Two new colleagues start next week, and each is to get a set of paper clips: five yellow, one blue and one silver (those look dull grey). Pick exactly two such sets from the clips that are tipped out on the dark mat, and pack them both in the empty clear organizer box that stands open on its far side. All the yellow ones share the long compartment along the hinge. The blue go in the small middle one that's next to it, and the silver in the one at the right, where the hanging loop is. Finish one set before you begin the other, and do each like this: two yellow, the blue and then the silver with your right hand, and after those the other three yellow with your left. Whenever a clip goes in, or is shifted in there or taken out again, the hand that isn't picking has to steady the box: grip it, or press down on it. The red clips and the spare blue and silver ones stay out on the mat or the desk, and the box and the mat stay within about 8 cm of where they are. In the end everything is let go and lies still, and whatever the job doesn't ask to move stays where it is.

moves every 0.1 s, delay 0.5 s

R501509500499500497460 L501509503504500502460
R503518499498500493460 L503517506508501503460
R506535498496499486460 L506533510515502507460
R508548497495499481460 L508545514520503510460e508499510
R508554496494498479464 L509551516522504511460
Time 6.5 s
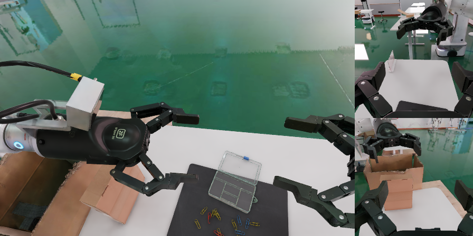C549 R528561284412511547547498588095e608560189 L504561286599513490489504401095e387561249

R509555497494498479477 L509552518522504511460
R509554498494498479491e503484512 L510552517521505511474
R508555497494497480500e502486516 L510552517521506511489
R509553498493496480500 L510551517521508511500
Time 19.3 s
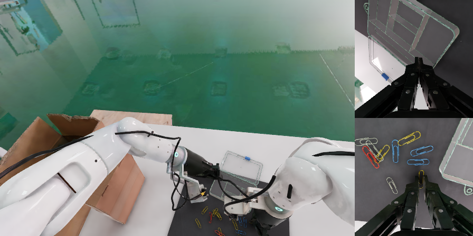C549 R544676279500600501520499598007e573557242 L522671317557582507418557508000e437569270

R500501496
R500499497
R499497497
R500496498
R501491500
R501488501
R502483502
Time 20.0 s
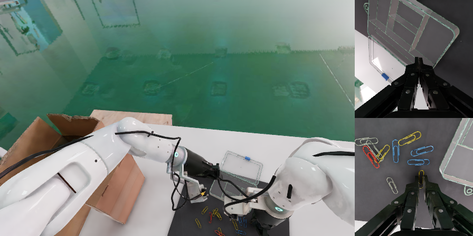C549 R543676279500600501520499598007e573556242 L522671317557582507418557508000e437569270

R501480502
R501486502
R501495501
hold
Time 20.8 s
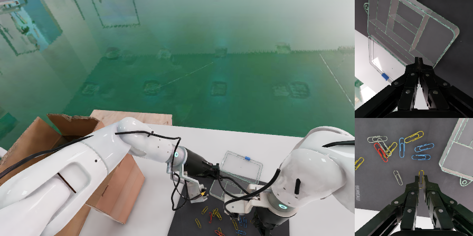C549 R543669278500600500519500598007e575552243 L522671317557582507418557508000e437569270

hold
R501498510502503500494
R502496519503506501494
R503497538506512503494
R503499551508516504494
R503501553508516504494
R502502550507515504494
R501503535505511504494
R498503521503507503494
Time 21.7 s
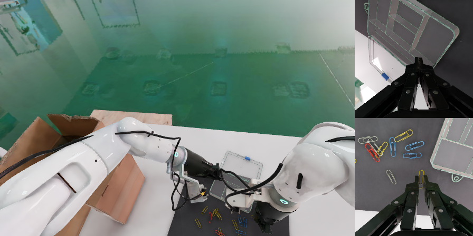C549 R544668283499600503526498597007e575552243 L522671317557582507418557508000e437569270

R498511508501503501494
R497517503
R498516499
R499510500
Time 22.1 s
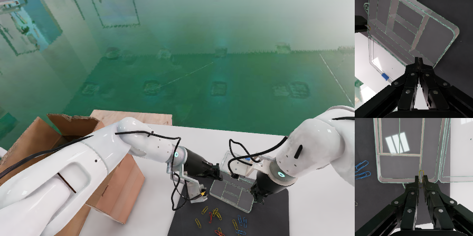C549 R547668303496599514547490588007e571552245 L522671317557582507418557508000e437569270

R499505501501500500514
R499503500500500500506
R501502500
hold
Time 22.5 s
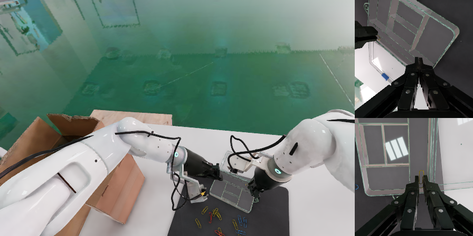C549 R547672307495599515551489586007e568554246 L522671317557582507418557508000e437569270

hold
hold
hold
hold
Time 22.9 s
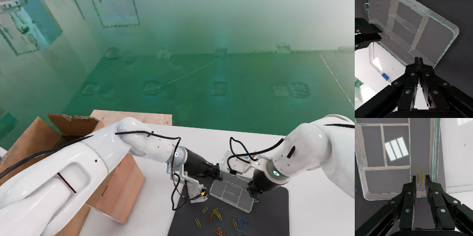C549 R546674307495599516551489586013e567556245 L522671317557582507418557508000e437569270

hold
hold
R499491500
R499481500 L499502500
R500480490499502500506 L499502500
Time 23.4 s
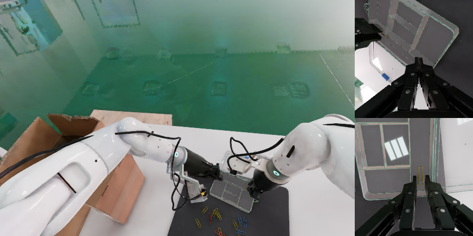C549 R547674307495599516551489586013e567555245 L522671317557582507418557508000e437569270

R500486479497505499506
R497494459493508497500
R493498448491511497500
R491500440490512496500
R493501439490513496500
R491501438491512495500
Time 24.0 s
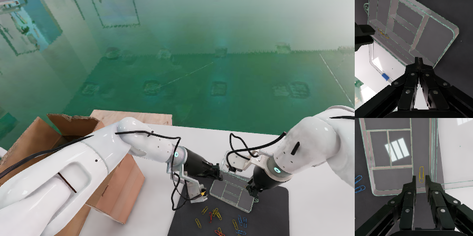C549 R545668305495599515553490584015e570553245 L522671317557582507418557508000e437569270

R491502438491513495500
R492504442491511495500e494497504
R491505447492511495500e492494506
R493504464495507496500
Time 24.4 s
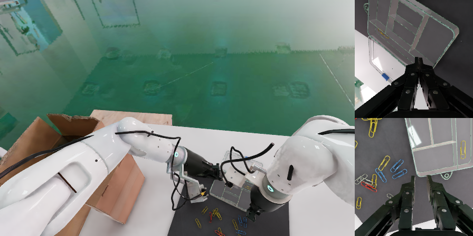C549 R540667284500600503567498574018e572552244 L522671317557582507418557508000e437569270

R495503477497503498500
R500502488
R501501495e499495502
Re499494503
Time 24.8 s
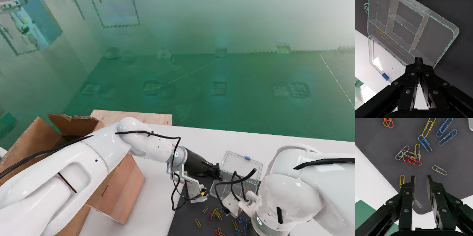C549 R536668261506599490581501559018e571554245 L522671317557582507418557508000e437569270

hold
hold
hold
hold
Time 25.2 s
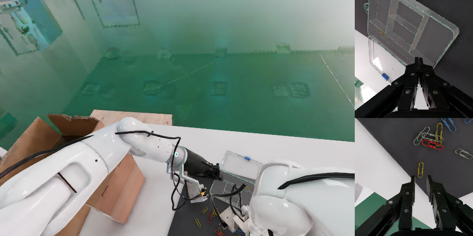C549 R534670252508599486584501555018e569554245 L522671317557582507418557508000e437569270

hold
R500506500
R500512500501500500500
R500515500502500500500
R501515500502500500500
R502512499e500501499
R502509499e499499501
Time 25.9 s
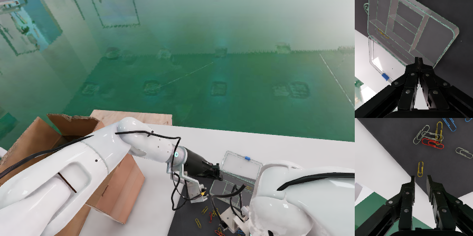C549 R534670252508599486584501555018e569553246 L522671317557582507418557508000e437569270

R501504501500501500491
R500502501501501500491
R499502501501500500485
R497502499500499501490
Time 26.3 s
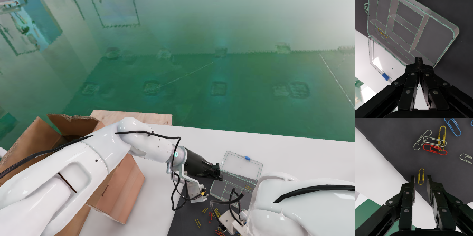C549 R534675252508599488584500555018e569555245 L522671317557582507418557508000e437569270

R498502499500500501494
R498502499500501501494
R498502499500500500494
R498502499
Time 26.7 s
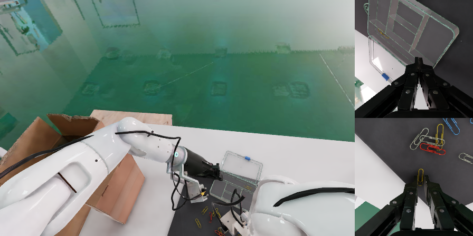C549 R535676252508599488584499554010e569555245 L522671317557582507418557508000e437569270

R498502498
R498502498
R498502499
R498502499
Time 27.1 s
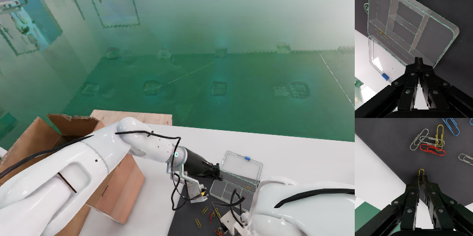C549 R535676253508599489584499554007e569555245 L522671317557582507418557508000e437569270

R498500498
R498497498499500501494
R498492499
R500487501499501500494
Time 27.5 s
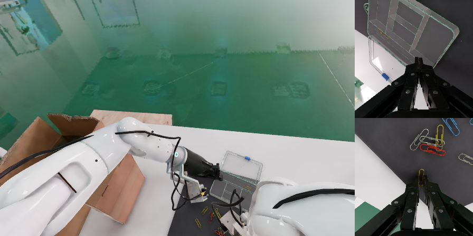C549 R535676253509599489584499555007e569555245 L522671317557582507418557508000e437569270

R501483501498501500494
R501482500
R500489501
R500496500e498493503
Re498495503
hold
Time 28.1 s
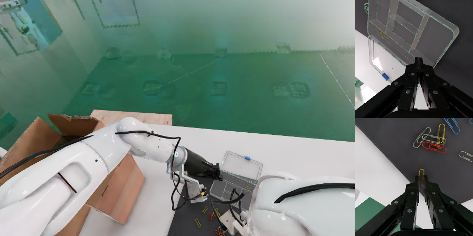C549 R534673252508599487584500555007e569553246 L522671317557582507418557508000e437569270

hold
hold
hold
hold
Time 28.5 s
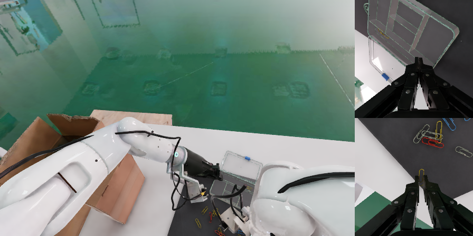C549 R534669252508599486584501554007e569550247 L522671317557582507418557508000e437569270

R501498510501497501494
R502496521502495502494
R504496542506492504494
R504498557509488506494
R506499565511487506494
R506500566512487505494
R506500566512487505494
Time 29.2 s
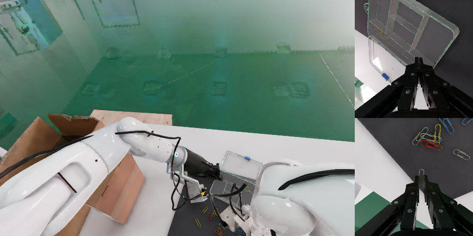C549 R534668255507599487582501557007e569548247 L522671317557582507418557508000e437569270

R506500565511487505494
R505501560511489504494
R504503554510490503494
R501503538507492502494
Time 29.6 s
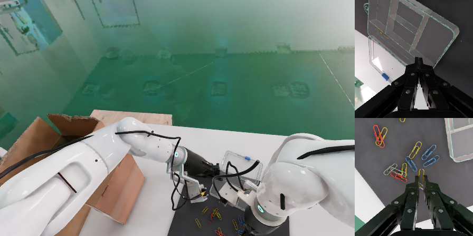C549 R536668277501600500570499572007e572547247 L522671317557582507418557508000e437569270

R500502524504496502494
R498509510502498501494
R498516503
R498516499
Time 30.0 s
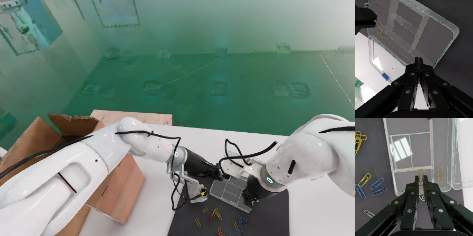C549 R539668302494599516554490583007e572548246 L522671317557582507418557508000e437569270

R501511499
R501505500500500500514
R500502499500500500506
hold
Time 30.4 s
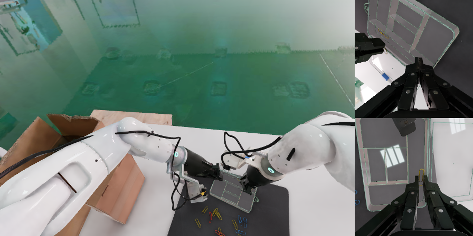C549 R540670311491597521550486586007e570550246 L522671317557582507418557508000e437569270

hold
hold
hold
hold
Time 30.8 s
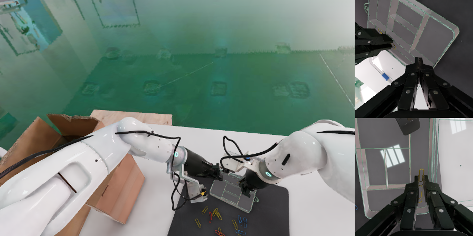C549 R540674311491597521550486586011e568553246 L522671317557582507418557508000e437569270

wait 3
R500492500
R500483500
R500481492499498499508
R500486483497496498508
R498494465495492496500
R496497453493490495496
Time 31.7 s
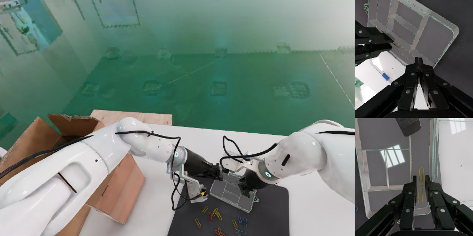C549 R539674311491597521550486586012e569552246 L522671317557582507418557508000e437569270

R496500445492489494495
R497499447492489494500
R497502451493489495500
R497504454493490496500e500508498
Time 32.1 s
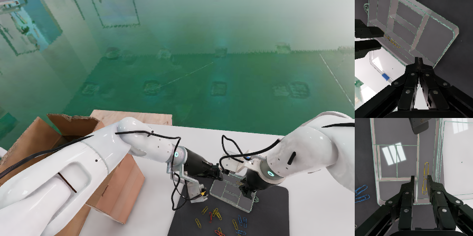C549 R538668305492598518546487588019e572548246 L522671317557582507418557508000e437569270

R498504467495492497500e499510498
R498504479497495498500
R499501493
R499501498
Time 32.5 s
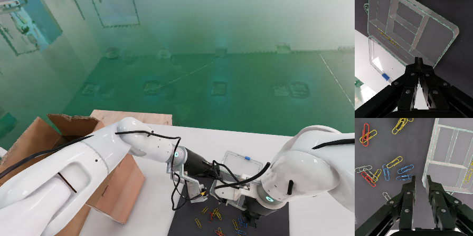C549 R536668287496600508533494594015e574546246 L522671317557582507418557508000e437569270

hold
hold
hold
hold
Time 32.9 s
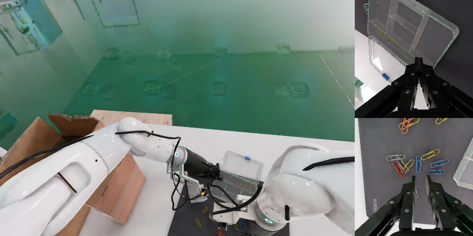C549 R535669273500600500523499597015e573549245 L522671317557582507418557508000e437569270

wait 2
R501506500
R501512500
R499515499
R498515500
R499511501
R499508501
R499504502500501501494
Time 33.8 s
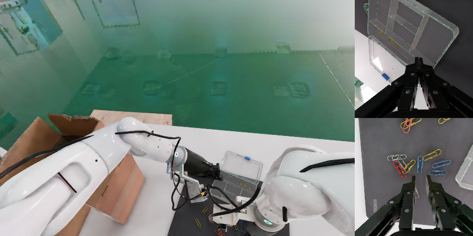C549 R535671272501600500522500598015e573550245 L522671317557582507418557508000e437569270

R498502501500500501494
R498502500500500501488
R498502498500500501491e500508497
R498502497500501500494e500508497
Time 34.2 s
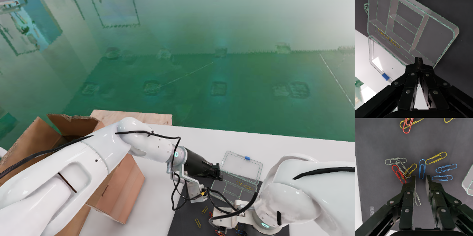C549 R535676272501600500522500598015e572553244 L522671317557582507418557508000e437569270

R498502497499501500494
R498502497499500501494
R498502497
R498502497
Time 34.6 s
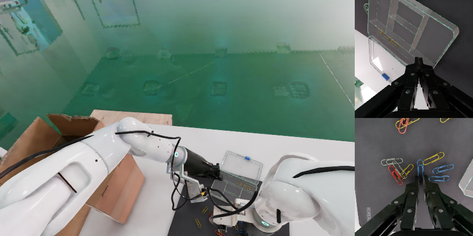C549 R536676273501600500522499598007e572553244 L522671317557582507418557508000e437569270

R498502497
R498502497
R498502497
R498500497
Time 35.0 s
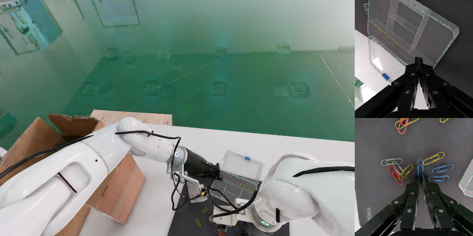C549 R536676273501600500522500598007e572555244 L522671317557582507418557508000e437569270

R499497496
R500496493
R503494493
R505492494
R506490495
R504485497
R501481499
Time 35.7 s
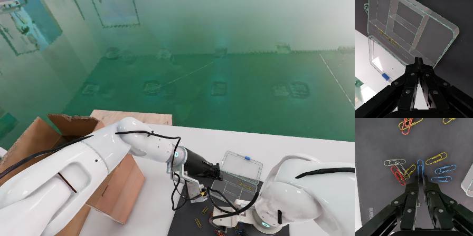C549 R535676271500600500522500598007e573554243 L522671317557582507418557508000e437569270

R500487501
R500495501
hold
hold
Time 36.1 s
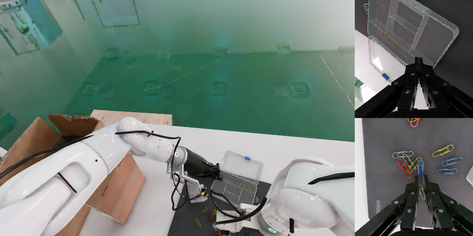C549 R537673269500600500522500598007e576553243 L522671317557582507418557508000e437569270

hold
hold
hold
hold
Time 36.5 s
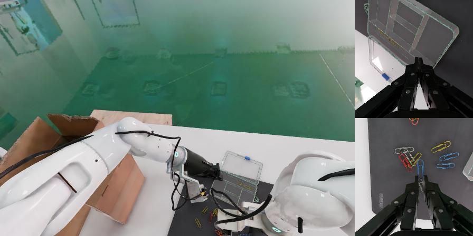C549 R537669269500600500522500597007e577550243 L522671317557582507418557508000e437569270

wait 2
R499499511501502501494
R497497523503505503494
R494497547506510506494
R492499562507514508494
R492502566508515509494
R489503560507514510494
R493504542504510507494
R494503527503506504494
R494510510501502502494
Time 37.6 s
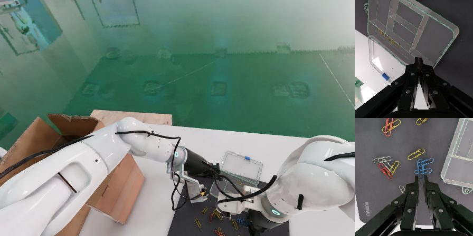C549 R536668282495600505532497595007e576550243 L522671317557582507418557508000e437569270

R497517503
R498516499
R498510500
R499505501500500500514
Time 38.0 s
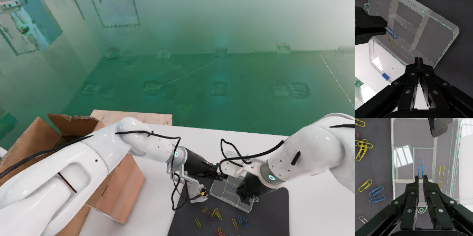C549 R535669303486598515548493588007e572552244 L522671317557582507418557508000e437569270

R499503500500500500506
R499502500
R499502500 L499502499
hold
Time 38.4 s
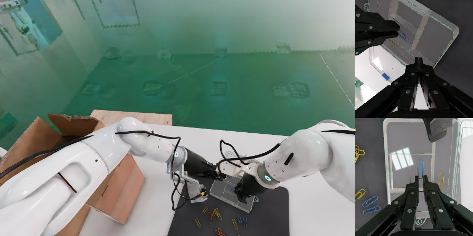C549 R534674304485598516549493587007e570555245 L522671317557582507418557508000e437569270

hold
hold
hold
hold
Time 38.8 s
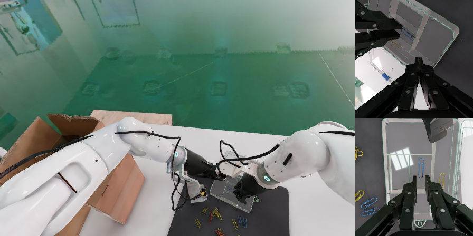C549 R534674305485598516549493587013e569556245 L522671317557582507418557508000e437569270

hold
R500490500
R500480500
R502479498501494499529
R502485493501489497529
R501493486501479495520
R500498483502470493505
R501500480502467493500
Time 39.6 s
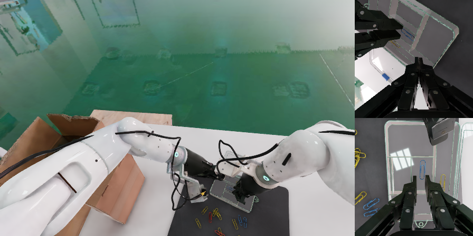C549 R533672305485598516549493587013e569555245 L522671317557582507418557508000e437569270

R501500480502466493500
R502500480501466493500
R501500480501466493500
R500499481501467494500
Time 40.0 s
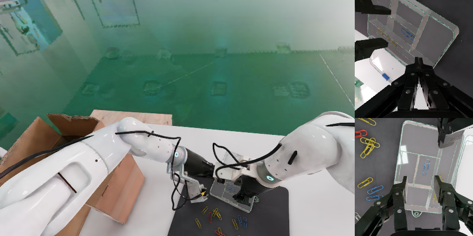C549 R532667301486598515526489596040e572551245 L522671317557582507418557508000e437569270

R500499480501466494500
R502499481500466494500
R502500481500466495500
R500499480500466496500e501501499
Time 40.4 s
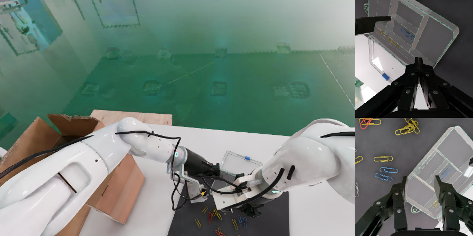C549 R532668293489599511475487596040e573550245 L522671317557582507418557508000e437569270

R499500479500466496500
R500501480499466496500
R500501480499466496500
R500501480499466496500
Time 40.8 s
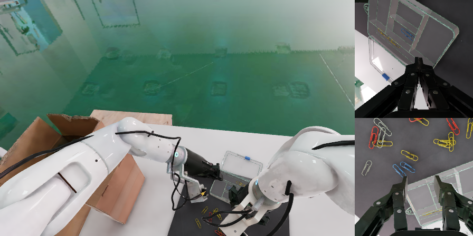C549 R532667286493599508431489571040e574548245 L522671317557582507418557508000e437569270

R500502480499466496500
R500502482498468497500
R500502484498470497500e496505500
R500502488499479498500e498507499
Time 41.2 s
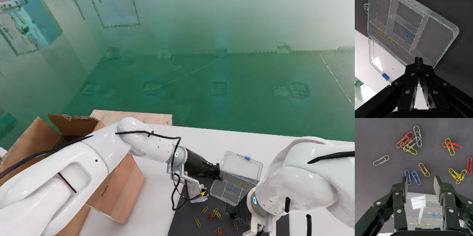C549 R531668278495600504404494528040e574548245 L522671317557582507418557508000e437569270

R499503491499487499500
R500501496499495500500
R501500498
R502500499
